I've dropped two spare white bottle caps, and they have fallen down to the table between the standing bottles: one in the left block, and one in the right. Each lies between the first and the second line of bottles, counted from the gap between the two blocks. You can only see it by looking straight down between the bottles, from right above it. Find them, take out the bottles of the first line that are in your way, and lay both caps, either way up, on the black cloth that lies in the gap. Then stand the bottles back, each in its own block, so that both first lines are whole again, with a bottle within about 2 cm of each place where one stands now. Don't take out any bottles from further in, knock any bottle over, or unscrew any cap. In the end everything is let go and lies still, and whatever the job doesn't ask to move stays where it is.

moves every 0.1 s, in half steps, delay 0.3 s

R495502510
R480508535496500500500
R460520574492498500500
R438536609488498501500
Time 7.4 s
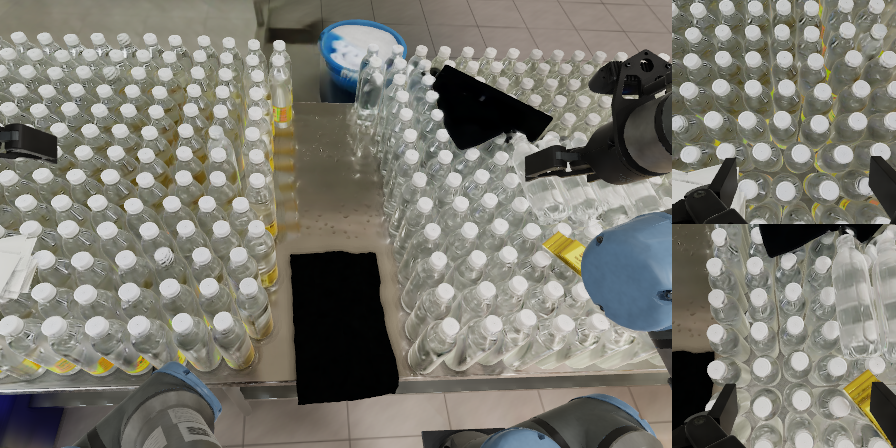C556 R586613351499589545600499502088 L402607346496586551600501505087

R421558634484496501500
R408578647482498501500
R400598651482496499500
R400614645482498499500
R405622629484498499500
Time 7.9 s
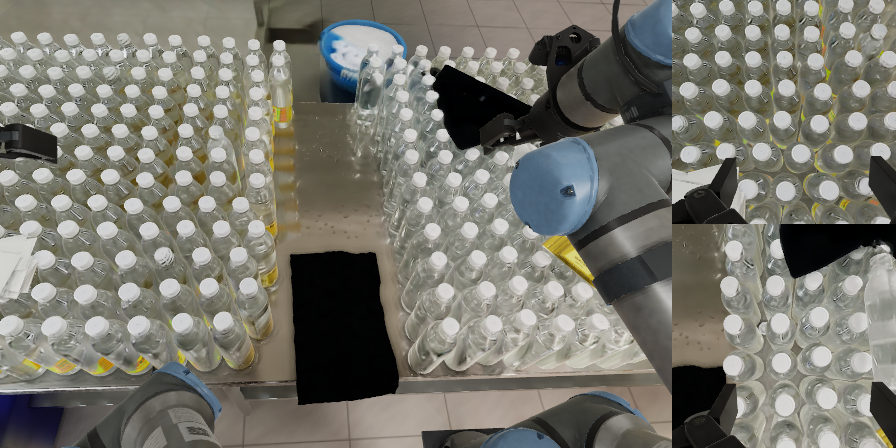C556 R575621372499593538600500504088 L402607346496586551600501505087

R418618608486498499500
R436598579488498499500
R459564550492498500500
R481530521
R494508506
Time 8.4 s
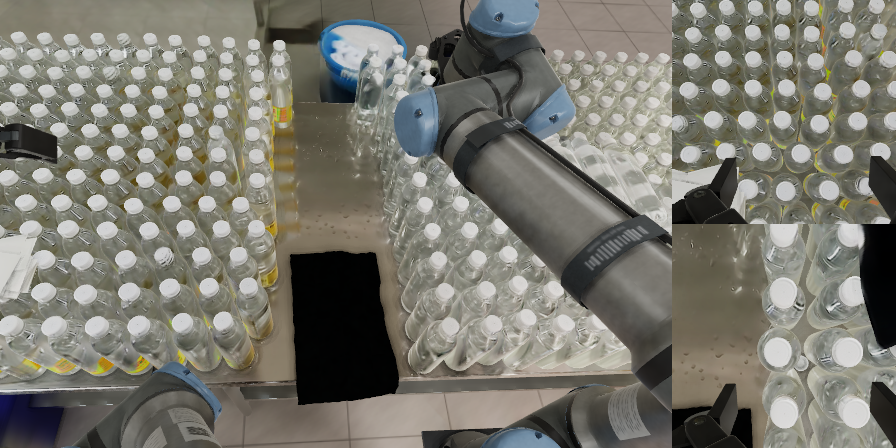C556 R554646401499597525600500506088 L402607346496586551600501505087

hold
hold
hold
R498512500500500500460
R498524498500500500460
R500534498500500500460
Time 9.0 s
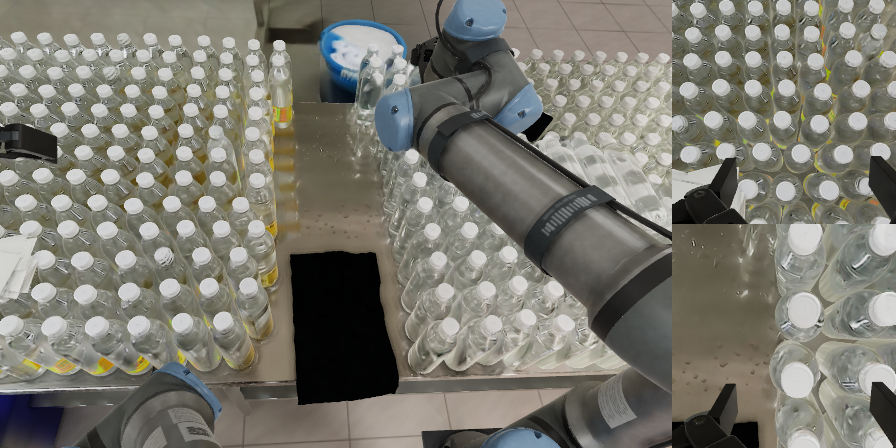C556 R550652406499597523600500506088 L402607346496586551600501505087

R500534498500500500477
R500534498500500500493
R500522498
R500522500
R500526500
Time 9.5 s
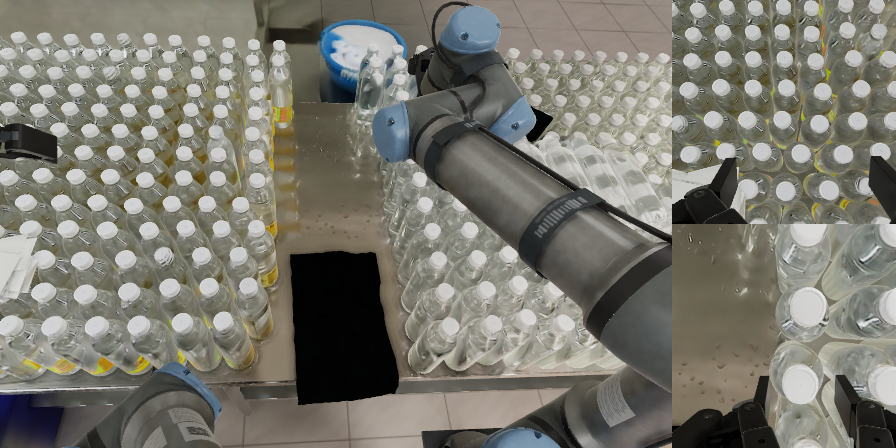C556 R550658405499597523600500506046 L402607346496586551600501505087

R500530500
R500522500
R500518500
R500512500500502500460
R500508500500502500460
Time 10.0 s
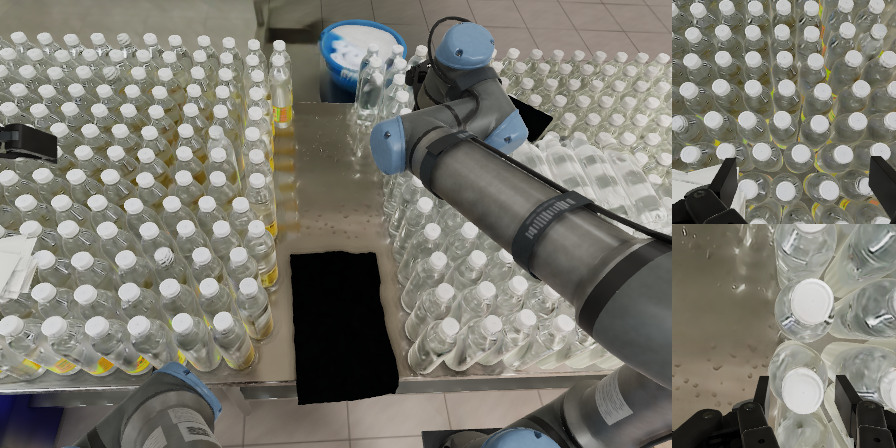C556 R550663405499597523600500506046 L402607346496586551600501505087

R500504500500500500460
R502504500500500500470
R502504498500500500470
R502504498498500500470
R496494498
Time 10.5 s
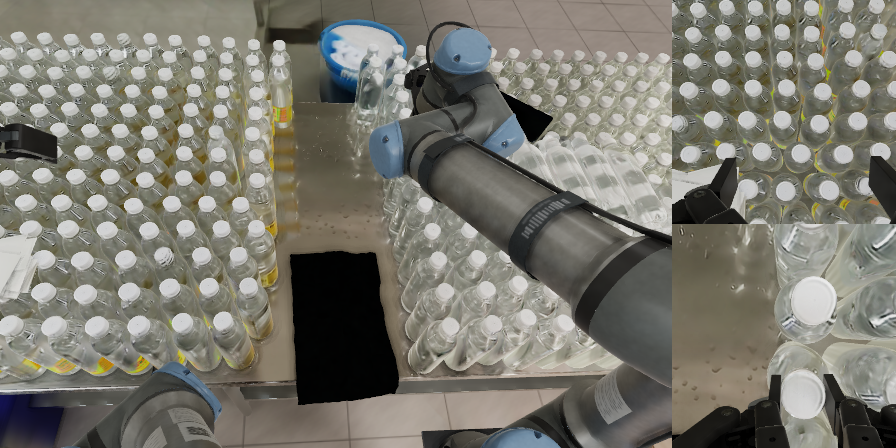C556 R550665406498597523600500506030 L402607346496586551600501505087

R492484498
R472474499
R458466502
R446462501
R448462501
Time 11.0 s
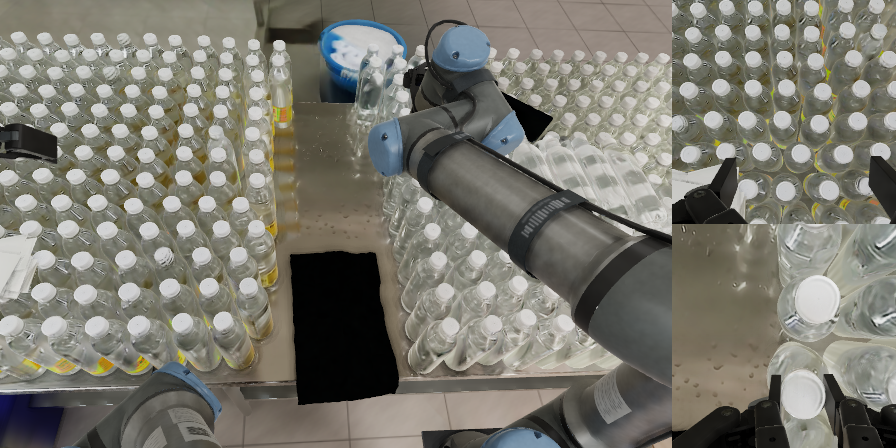C556 R549664405499598522600500506030 L402607346496586551600501505087

R456470502
R468476502
R484488501
R494494500
hold
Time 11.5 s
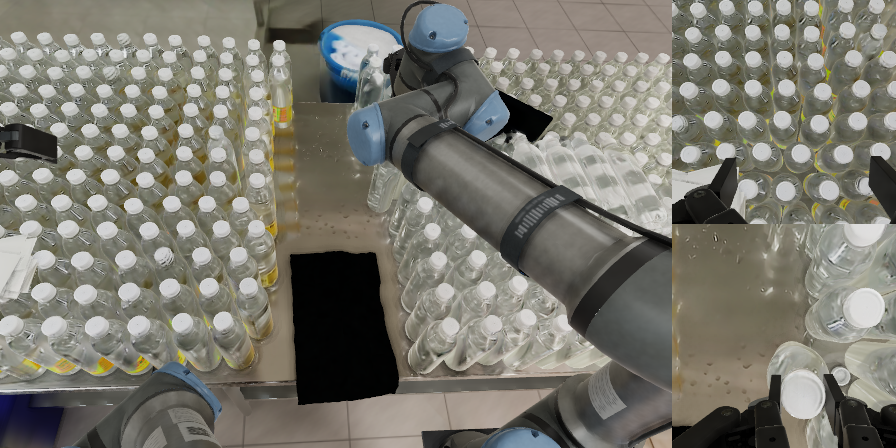C556 R538657405498597522600500506030 L402607346496586551600501505087

hold
R488502533
R467514600
R450534660
R456542646
R478528577
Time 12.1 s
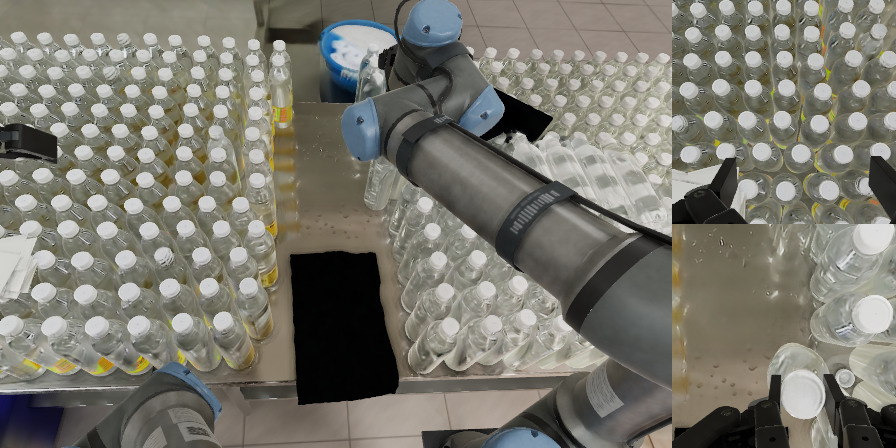C556 R535656409498597523600500506030 L402607346496586551600501505087

R497510520
hold
hold
hold
hold
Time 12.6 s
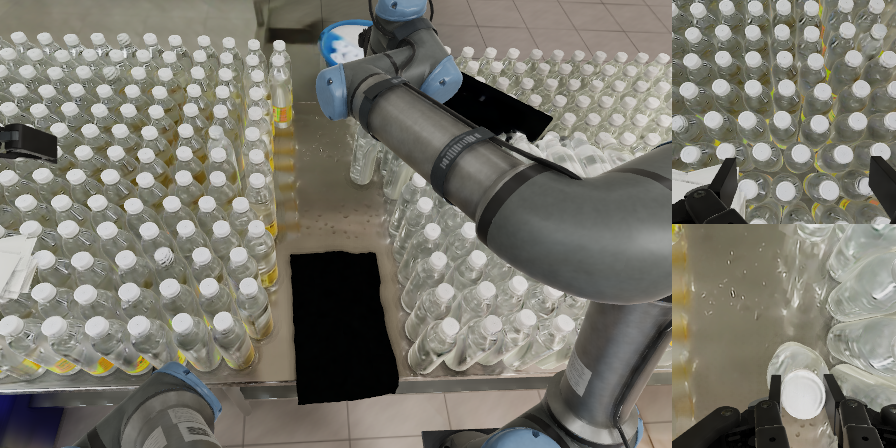C556 R529661430499597523600500506030 L402607346496586551600501505087

R500510500
R500518500
R500520500
R500516500
R500514500
R500510502500500500516
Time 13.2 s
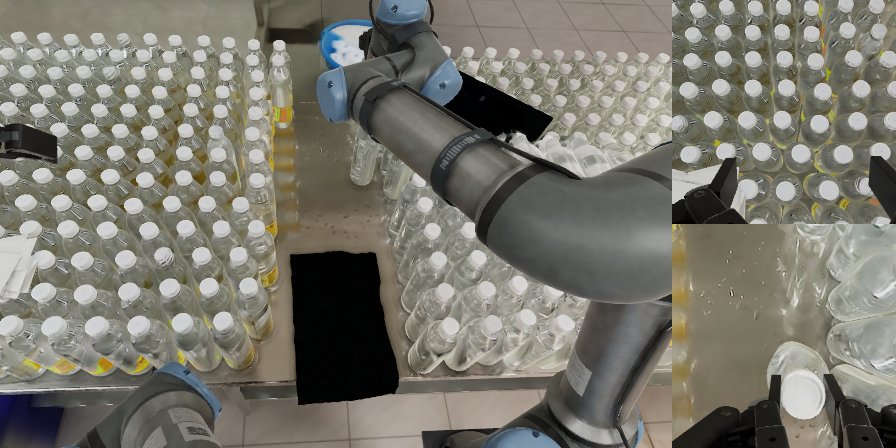C556 R529663430498597523600500506030 L402607346496586551600501505087

R500506502500500500516
R498502502500500500516
R498502500500500500509
R498486500
R500470500
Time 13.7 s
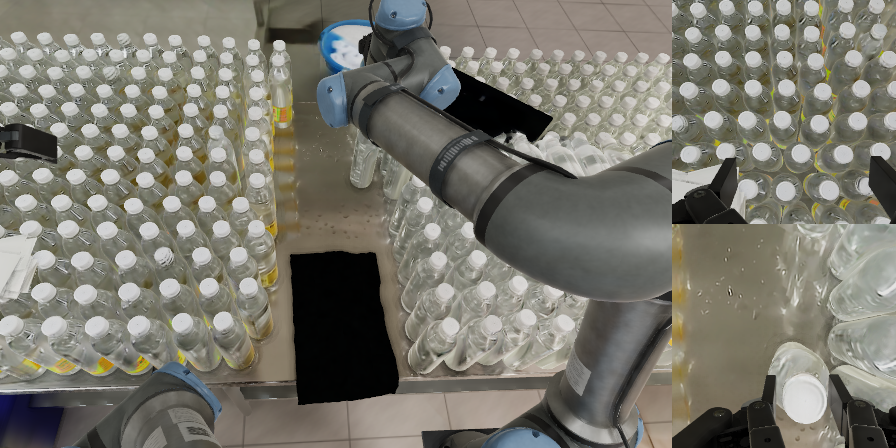C556 R529665430498597523600500506042 L402607346496586551600501505087

R500456500
R500454500
R500470500
R500486500
hold
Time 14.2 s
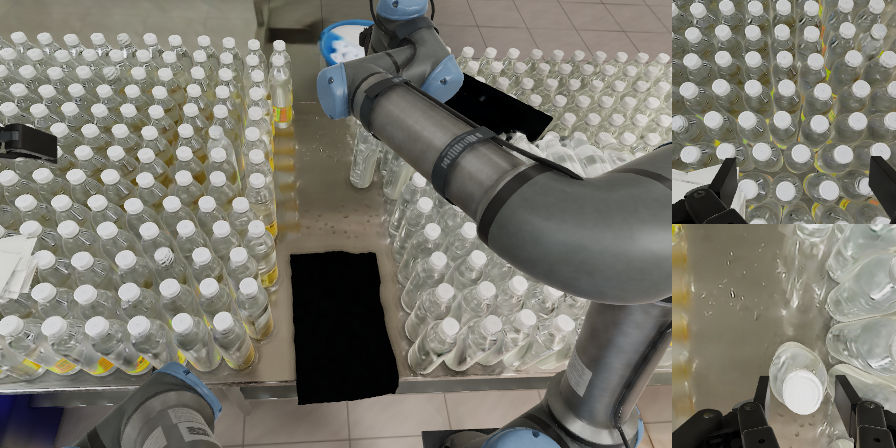C556 R529660430498597523600500506046 L402607346496586551600501505087

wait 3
R507496488
R522492461
R546488422
R568486387
R579490366
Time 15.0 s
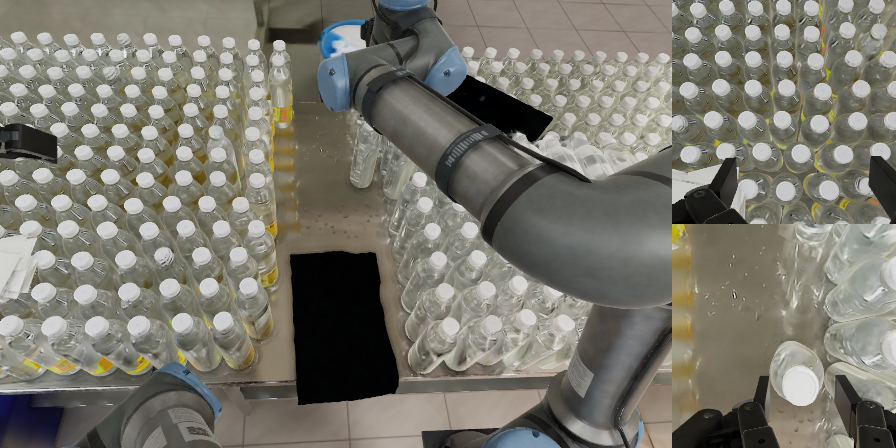C556 R530657429498597523600500506046 L402607346496586551600501505087

R581500358
R577510366
R564514389
R542512428
R518508467
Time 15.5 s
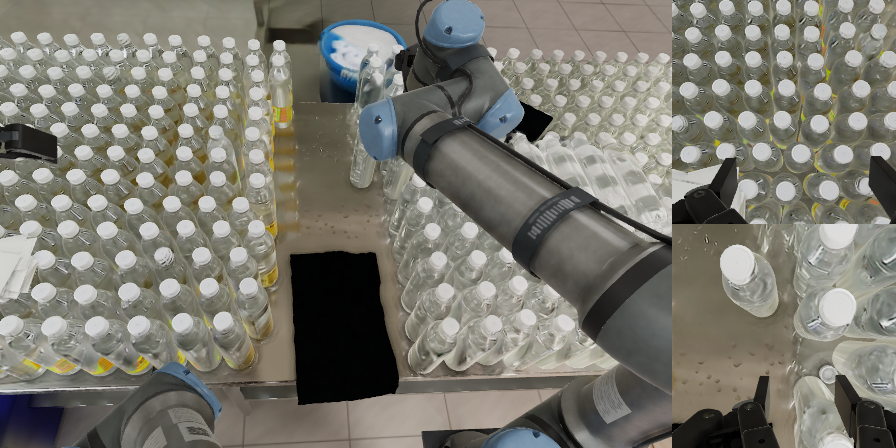C556 R545655402498597523600500506046 L402607346496586551600501505087

R504504492
hold
hold
hold
R500514500
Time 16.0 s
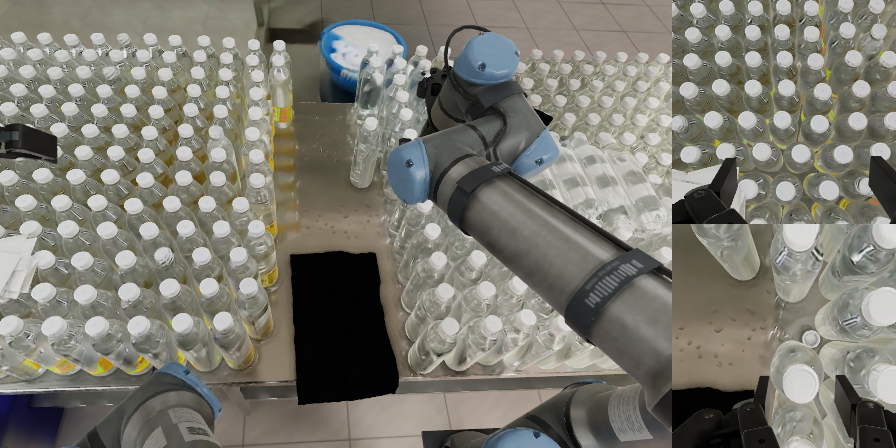C556 R552657390498597523600500506046 L402607346496586551600501505087

R502524498
R502534498
R502534498
R500530500
R500524500
R500518500
R500514500500500500460
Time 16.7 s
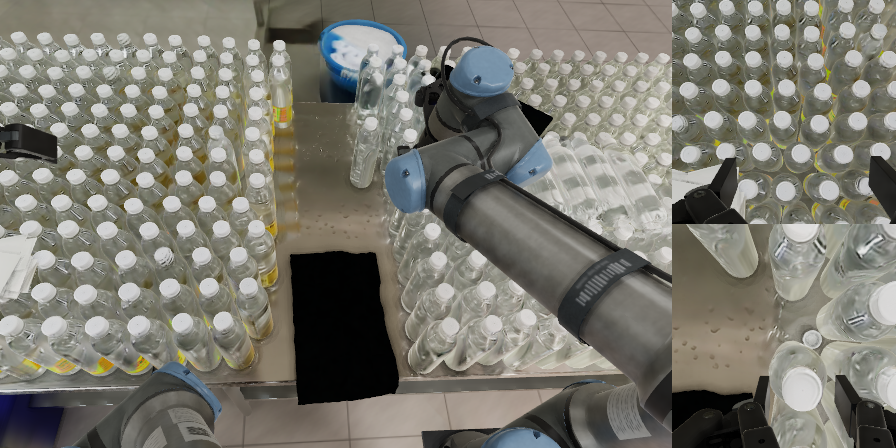C556 R553662389498597523600500506046 L402607346496586551600501505087

R500510500500500500460
R500506500500500500460
R500504498500500498471
R502504498498500498471
R502504498498500498471
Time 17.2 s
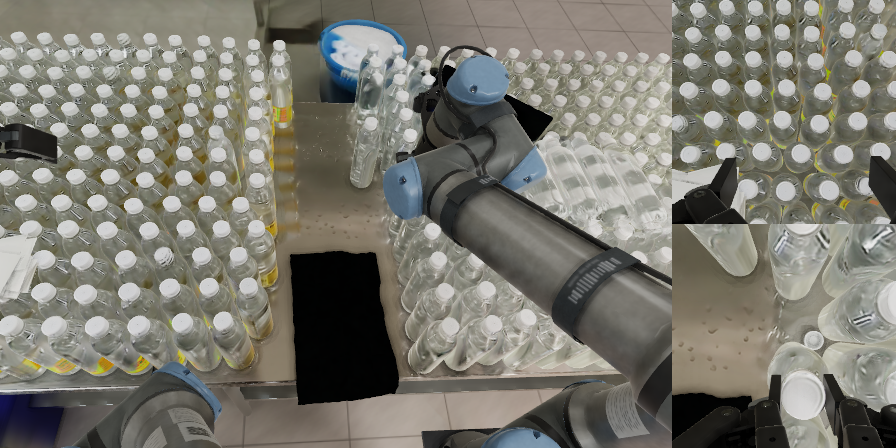C556 R552665390498597523600500506030 L402607346496586551600501505087

R496494498
R488484499
R468472504
R451464510
R441462509
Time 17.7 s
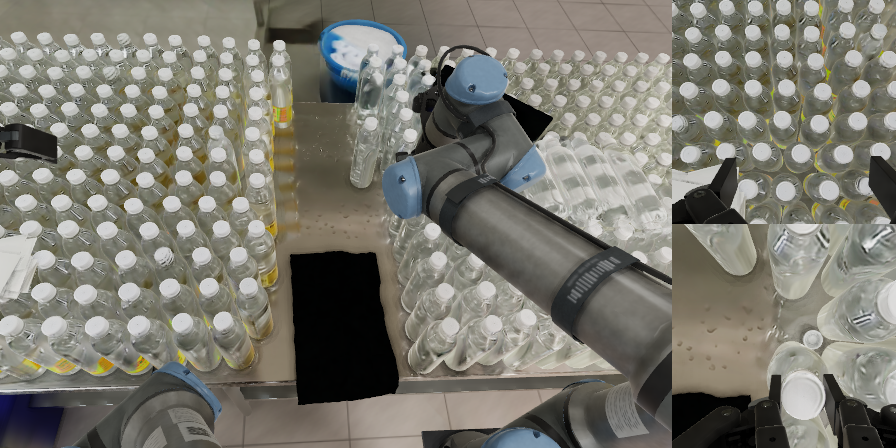C556 R552665389499597523600500506030 L402607346496586551600501505087

R441464509
R452470508
R464476506
R482488503
R492496502
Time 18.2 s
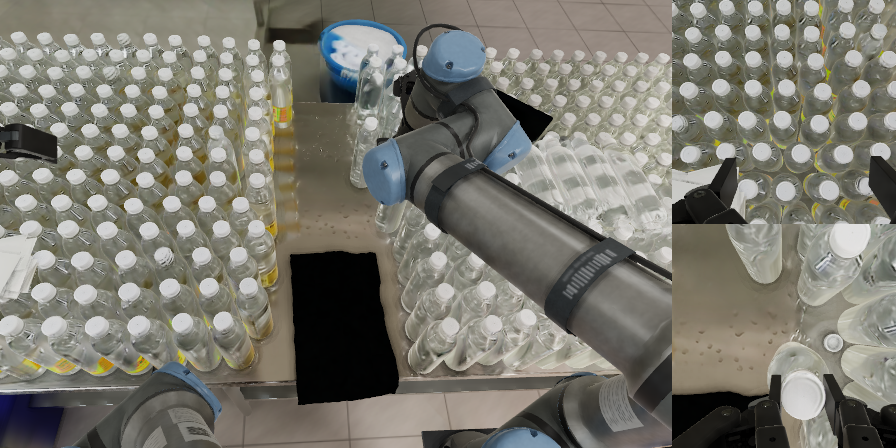C556 R541657391499597523600500506030 L402607346496586551600501505087

hold
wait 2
R489498513
R464496544
R429494587
R398502621
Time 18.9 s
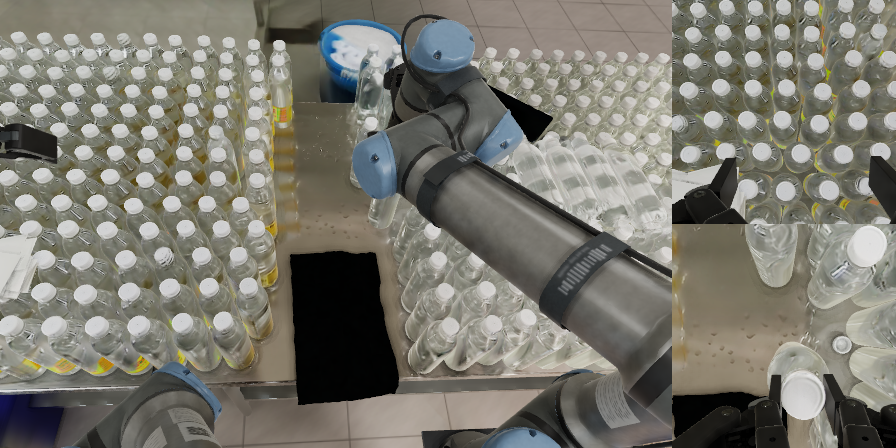C556 R538655392499597522600500506030 L402607346496586551600501505087

R379514638
R373528638
R383536624
R405538599
R439528563
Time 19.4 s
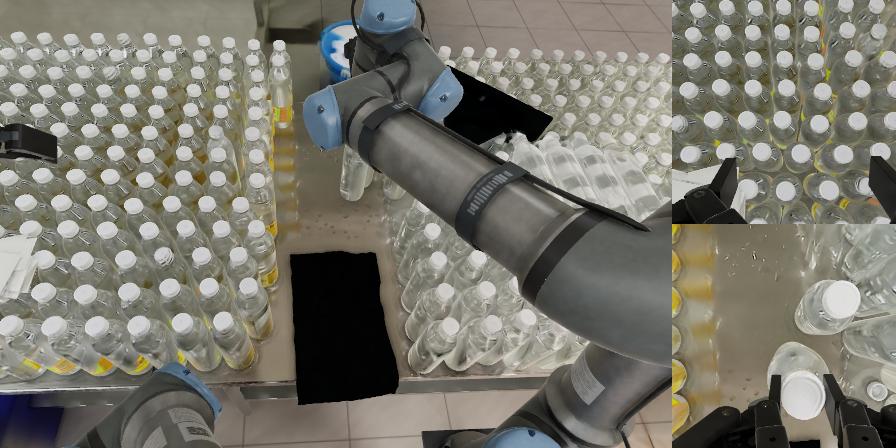C556 R518656415499597523600500506030 L402607346496586551600501505087

R473514527
R494504506
hold
hold
hold
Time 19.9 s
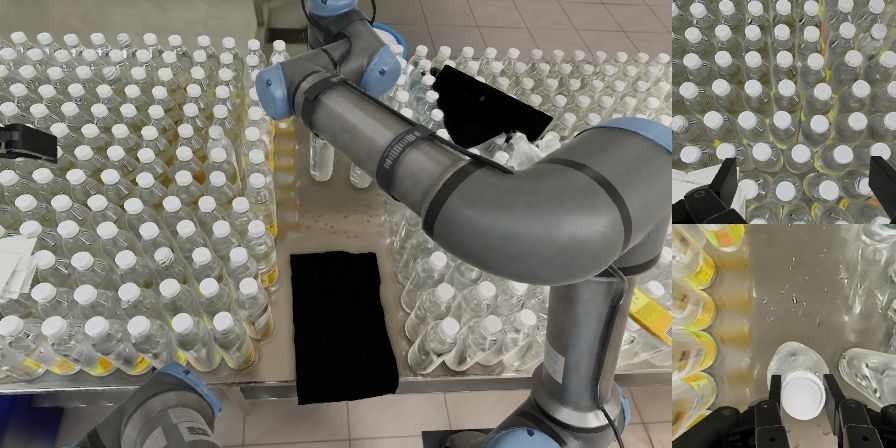C556 R502662432499597523600500506030 L402607346496586551600501505087

R500512500
R500522500
R500524500
R500516500
R500508500500500500517
R500502500500500500517
R500502500500500500517
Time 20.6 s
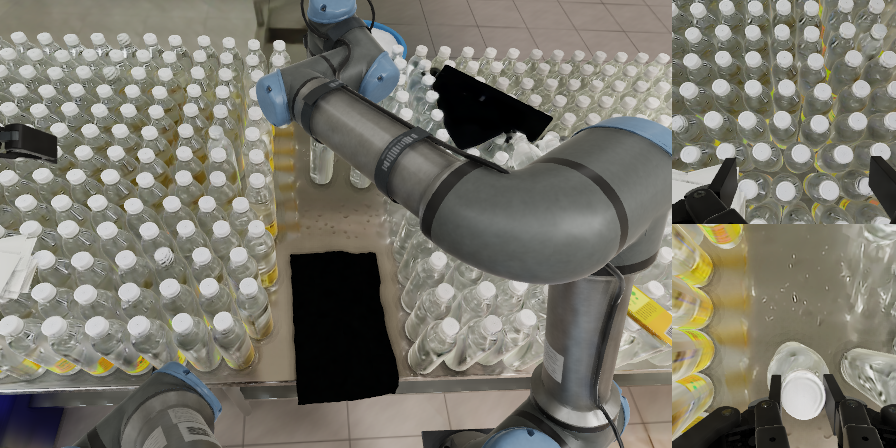C556 R502665431499597523600499506030 L402607346496586551600501505087

R500502500500500500509
R500482500
R500464500
R513438483496492498493
R528426465494484494493
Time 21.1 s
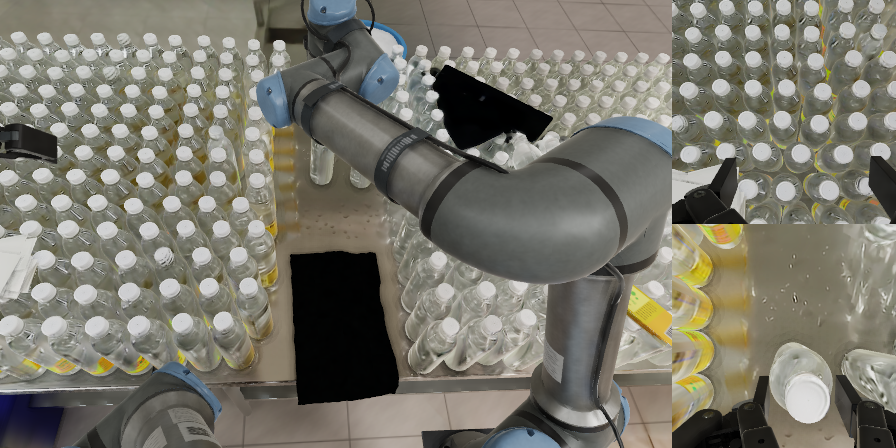C556 R502665432499597523600500506047 L402607346496586551600501505087

R545426444491474490493
R553432439489472487500
R560438433487468485500
R560438433487468485500
R560438433489468485500
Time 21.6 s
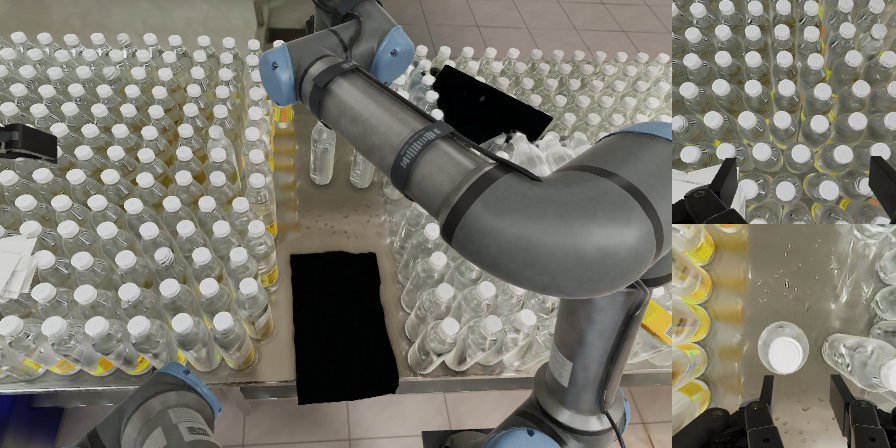C556 R507652425502598518598495517039 L402607346496586551600501505087

R560440433489470485500
R560440431487470485500
R558440431487468485500
R558438433487468485500
R558438433489468485500
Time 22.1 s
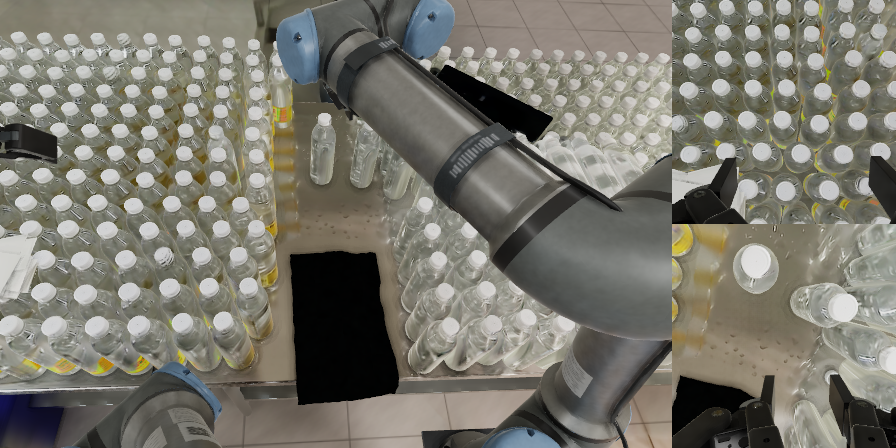C556 R521639409510599509590487542039 L402607346496586551600501505087

R558438433487468485500
R558438431487468485500
R547450444489474487500
R536460458492480492500
R517478479496490496500
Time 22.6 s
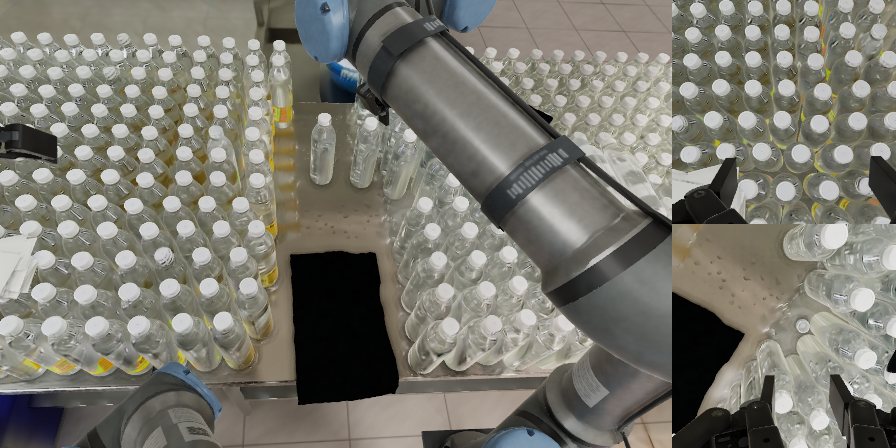C556 R534626393521598502574483565039 L402607346496586551600501505087

R509488490
hold
hold
hold
R497518510500494498500
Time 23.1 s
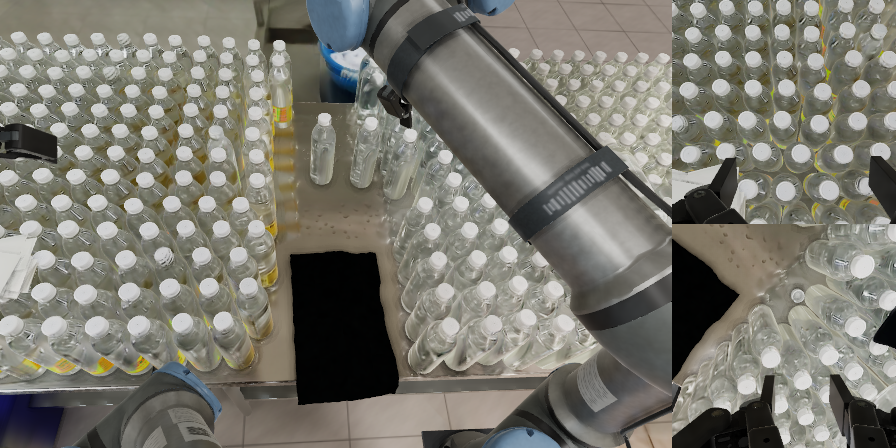C556 R540620386526597500565482574039 L402607346496586551600501505087

R492574532496482492500
R491654558489464483500
R495726568483448475500
R509770561477438471500
R526788539474434467500
R543778514470436466500
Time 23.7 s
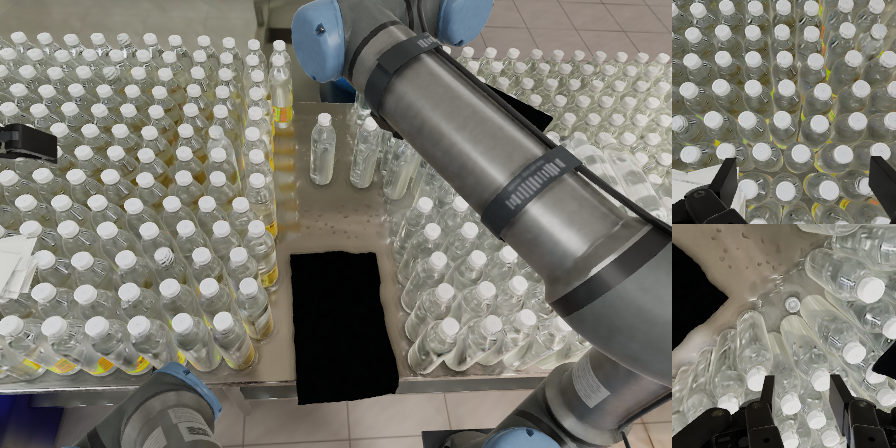C556 R539637393532595501553482583039 L402607346496586551600501505087

R555744491469442470500
R553688479475454477500
R539618480483470485500
R519552489492486492500
R504514496
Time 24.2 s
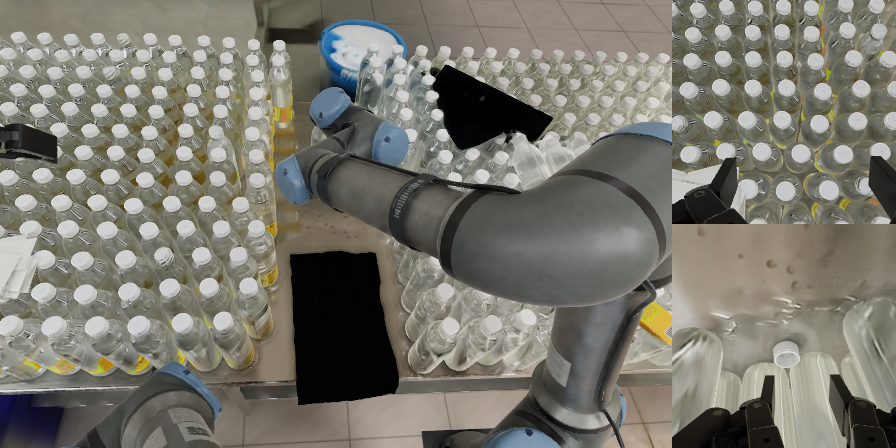C556 R547697399553584503504495600039 L402607346496586551600501505087

hold
hold
hold
hold
hold
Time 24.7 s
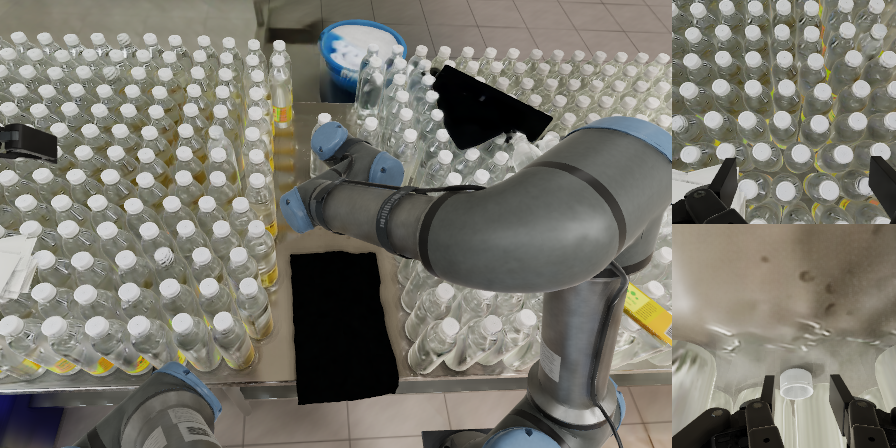C556 R550707397558582504494500600039 L402607346496586551600501505087

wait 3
R510506501
R520512499
R520512499
R520512501
R522514503
R528518503
R522512501
R516510501
R514508503
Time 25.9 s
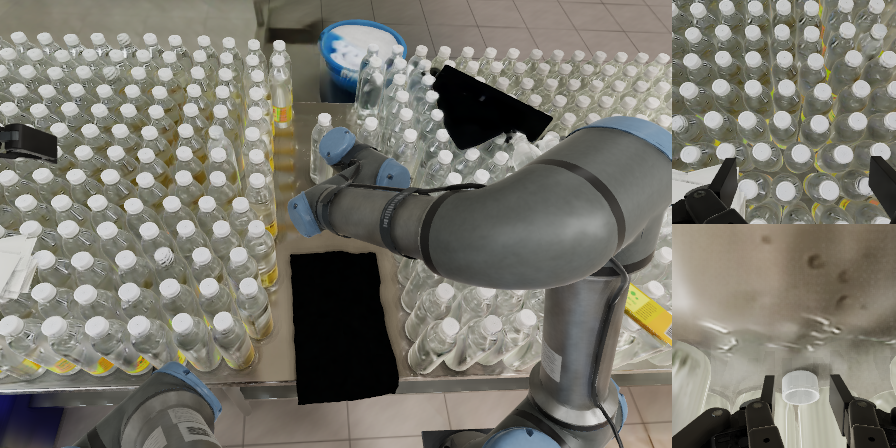C556 R555711397558582503494500600039 L402607346496586551600501505087

R512506503
R510504503
R506502500500500502461
R504502502500500502461
R502500500500500500463
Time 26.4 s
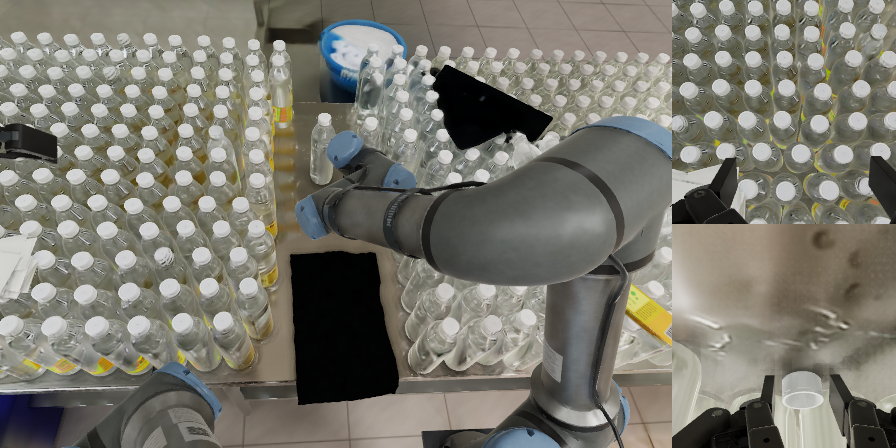C556 R558713397558582503494500600039 L402607346496586551600501505087

R500498502500502500473
R500498502500502500473
R500500502500500500473
R484488499
R464476498
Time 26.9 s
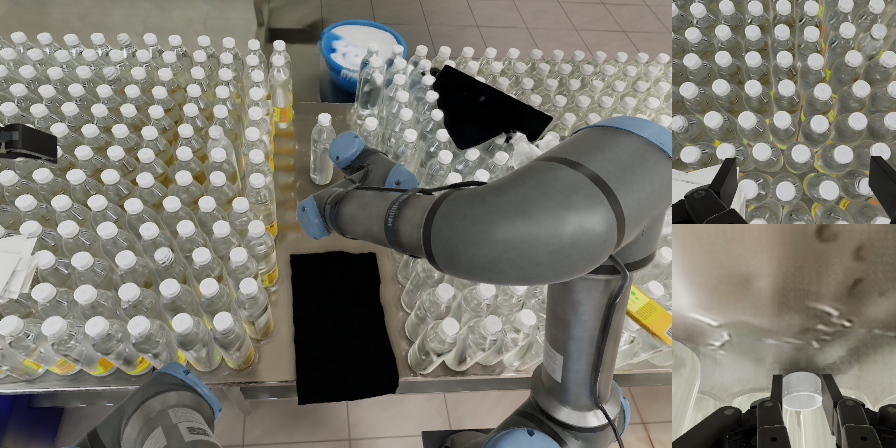C556 R559713397557582503494501600028 L402607346496586551600501505087

R435452485502510500490
R421440472502520502490
R416430454502534502490
R421432446500540500490
R425432438500544500490
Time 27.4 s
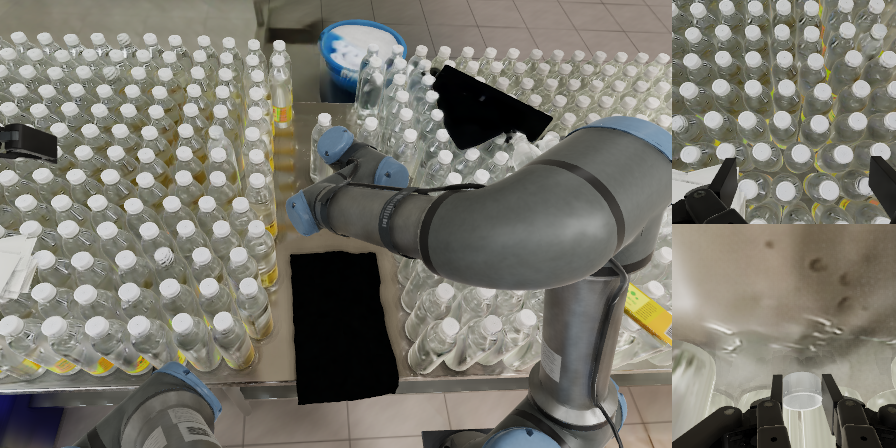C556 R551708395558582501497500600028 L402607346496586551600501505087

R423432438500544500490
R439442449500536502490
R450454463500528500490
R475476483500514500490
R486488493
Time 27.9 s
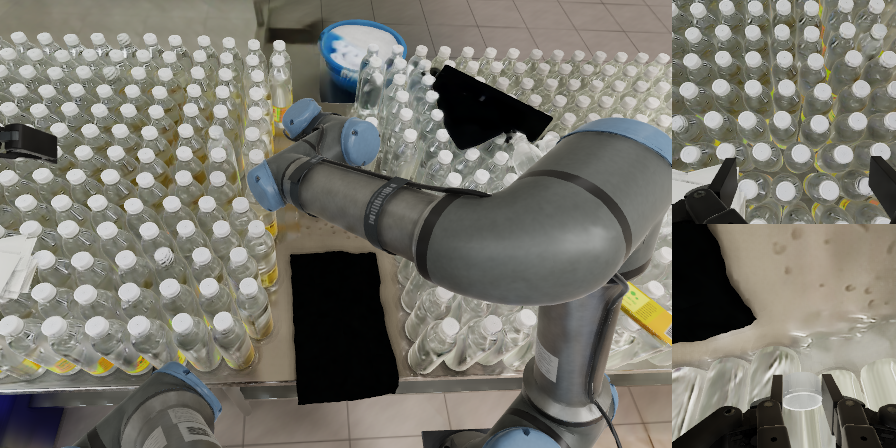C556 R534693382555582483528500596028 L402607346496586551600501505087

hold
hold
R495510486502508500490
R480538455502526502490
R466568414502548502490
R455582392500560502490
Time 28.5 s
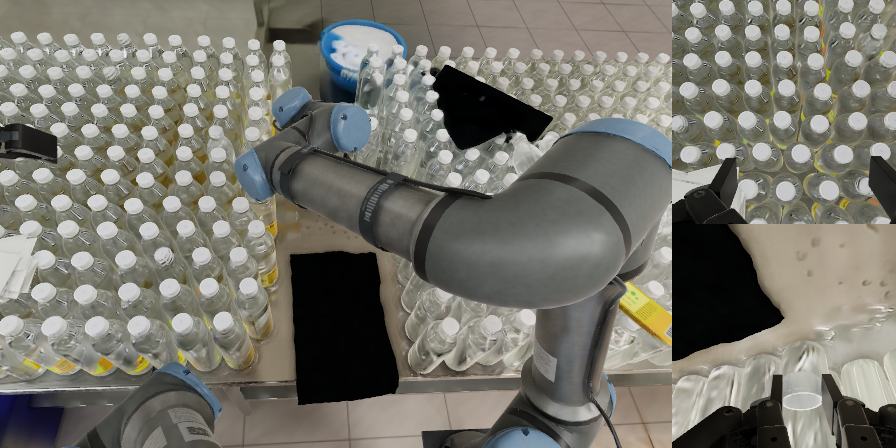C556 R529689379553582478537500593028 L402607346496586551600501505087

R457574394498560500490
R470550424498542498490
R486522463498520498490
R497506490
hold
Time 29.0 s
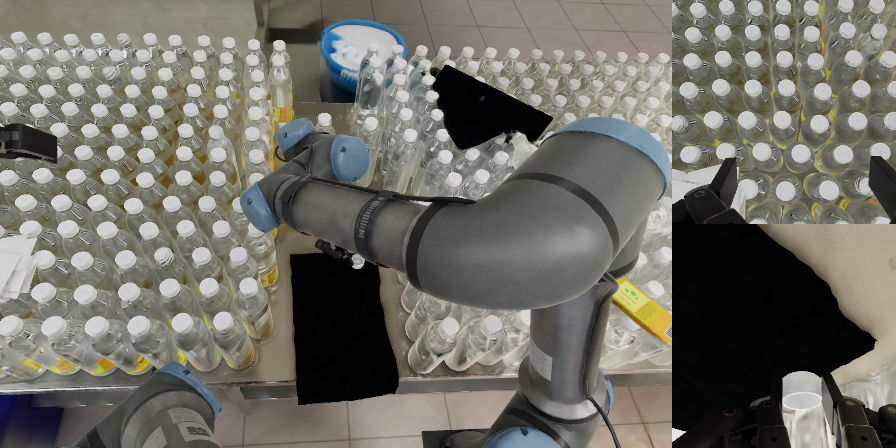C556 R521703360541582461569500573028 L402607346496586551600501505087

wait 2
R500512500
R500524500
R500532500
R500522500
R500514500
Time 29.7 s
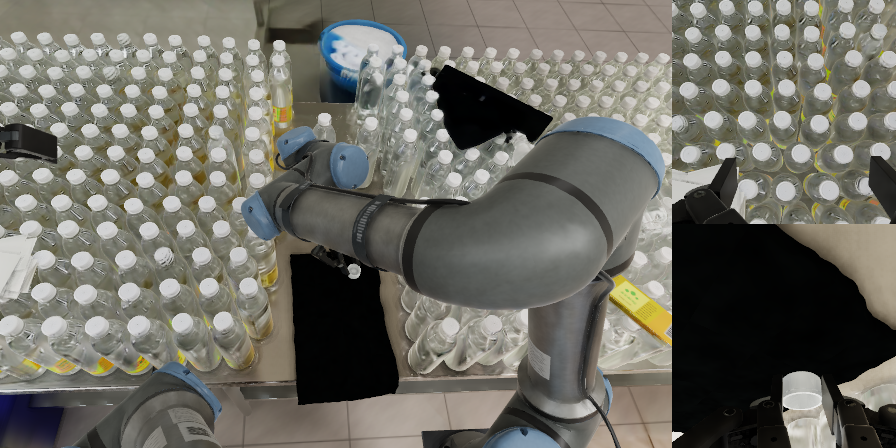C556 R520706357540582458572500569028 L402607346496586551600501505087

R502506500500500500519
R502504500500500500519
R502500500500500500519
R500500500500500500511
R498478502
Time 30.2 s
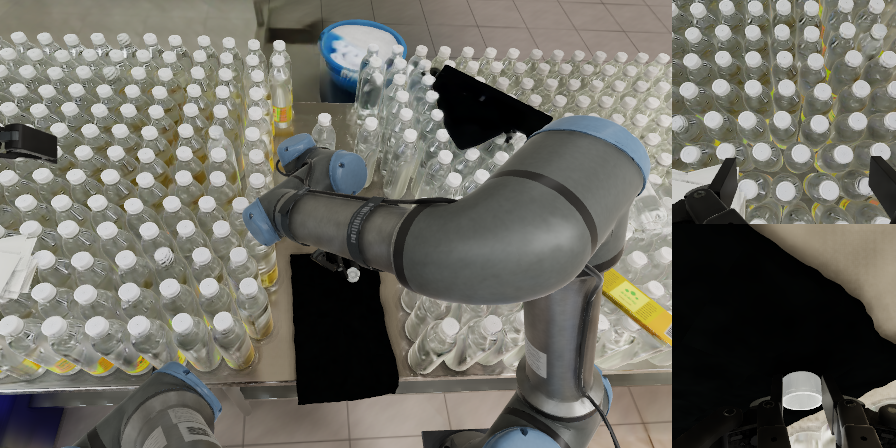C556 R520710357540582458572500569032 L402607346496586551600501505087

R496456504
R489428527508506502500
R483418549516512507500
R480418579523520511500
R477428591527522511500
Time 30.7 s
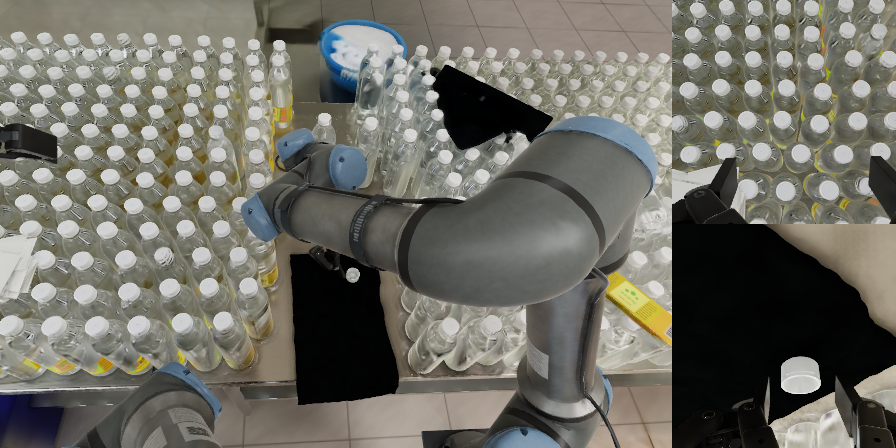C556 R520705357540582458573500569047 L402607346496586551600501505087

R477434601531526514500
R477434599531526514500
R477434599531526514500
R477434599529524512500
R477434599531524514500
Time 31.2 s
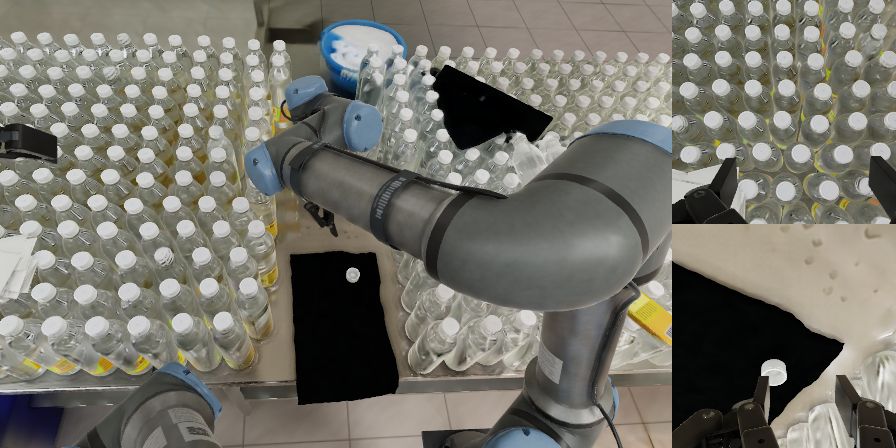C556 R515689376526592470583494556047 L402607346496586551600501505087

R477434601531526514500
R477434599531526514500
R477432601531526514500
R479436599529524514500
R477436599529526514500
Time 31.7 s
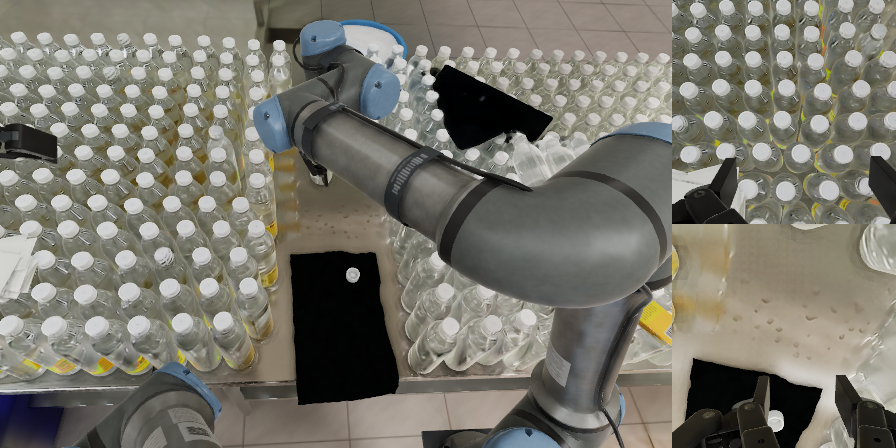C556 R509674399512599489593493536047 L402607346496586551600501505087

R477436599529526512500
R477436599531526512500
R482448583526520509500
R487460563520516509500
R494480532510508505500
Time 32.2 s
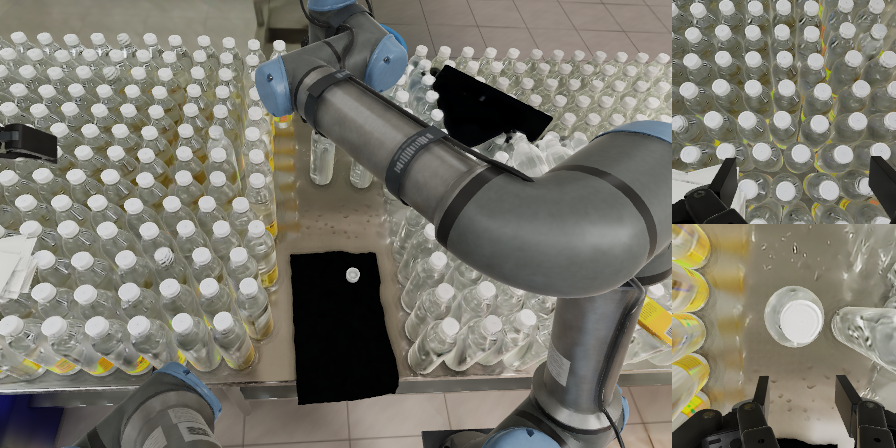C556 R504659421502599512599496515047 L402607346496586551600501505087

R499492514
hold
hold
hold
R500510500
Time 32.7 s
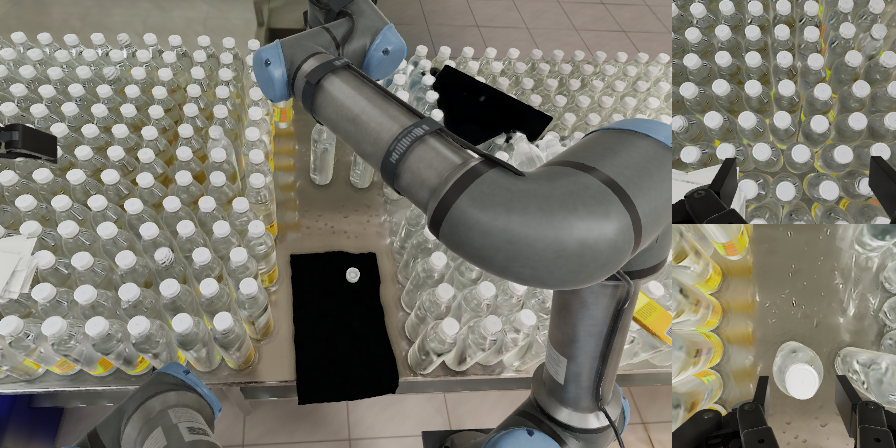C556 R502653431499597523600500506047 L402607346496586551600501505087

R500528500
R500536500
R500524500
R500508500
hold
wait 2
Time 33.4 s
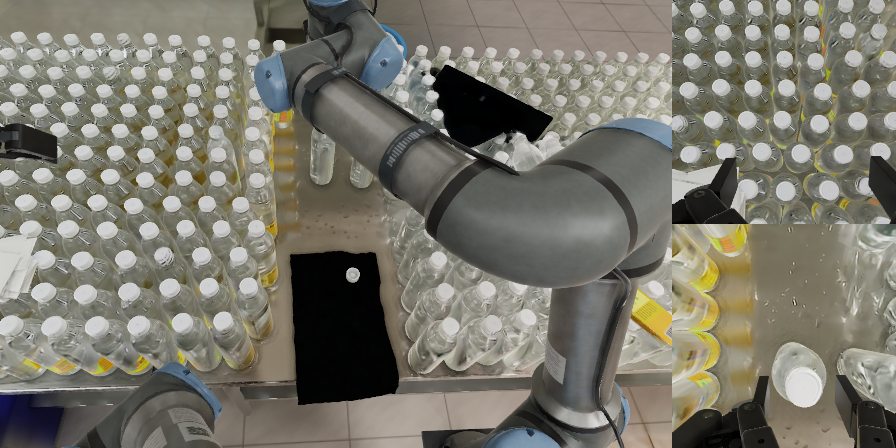C556 R502657432499597523600500506047 L402607346496586551600501505087

R502510498
R506522496
R504518496
R502516498
R500516500
R500522500
R500520500
